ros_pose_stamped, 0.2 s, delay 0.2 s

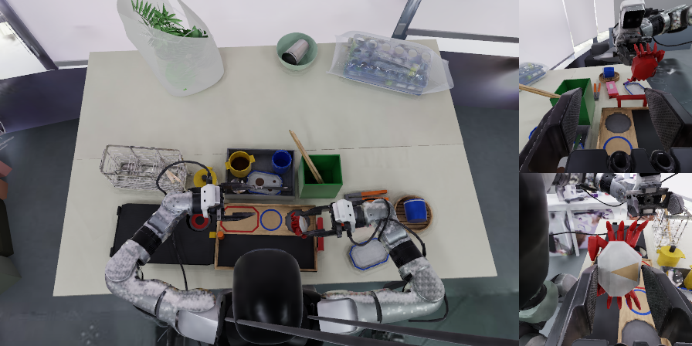R 203 -99 198, -6 98 -17, 100 7 3, 37. L 257 32 216, 4 -100 -3, -99 -3 -10, 57. Camera -26 20 1103, 37 -1 -93, -3 -100 0
right_pose: {position: {x: 0.2028, y: -0.0989, z: 0.1975}, orientation: {x: -0.516, y: -0.563, z: -0.449, w: 0.464}}
right_gripper: {position: 0.0375}
left_pose: {position: {x: 0.2573, y: 0.0322, z: 0.2162}, orientation: {x: 0.491, y: -0.522, z: 0.525, w: 0.459}}
left_gripper: {position: 0.0572}

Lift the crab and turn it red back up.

right_pose: {position: {x: 0.2113, y: -0.0575, z: 0.2316}, orientation: {x: -0.471, y: -0.485, z: -0.518, w: 0.524}}
right_gripper: {position: 0.0000}
left_pose: {position: {x: 0.2396, y: 0.0390, z: 0.2178}, orientation: {x: 0.430, y: -0.454, z: 0.565, w: 0.539}}
left_gripper: {position: 0.0571}
